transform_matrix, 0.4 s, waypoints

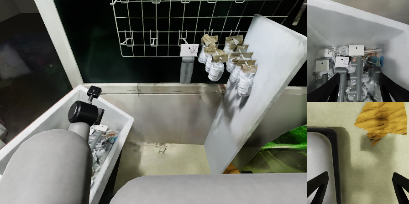R 189 -301 280, 14 -9 -99, 1 -100 9, 89. L 489 332 502, 58 8 -81, -19 -95 -23, 55. Base. Camera 64 64 1012, 70 1 -72, -1 -100 -2
right matrix: 0.990 0.009 0.141 0.189 0.021 -0.996 -0.087 -0.301 0.140 0.089 -0.986 0.280; gripper: 0.089
left matrix: 0.793 -0.192 0.578 0.489 -0.289 -0.954 0.079 0.332 0.536 -0.230 -0.812 0.502; gripper: 0.055
base: 0.000 0.000 0.000

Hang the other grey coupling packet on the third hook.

right matrix: 0.990 0.009 0.141 0.188 0.021 -0.996 -0.088 -0.301 0.139 0.090 -0.986 0.280
left matrix: 0.872 -0.261 0.414 0.452 -0.331 -0.937 0.108 0.435 0.361 -0.231 -0.904 0.398; gripper: 0.056
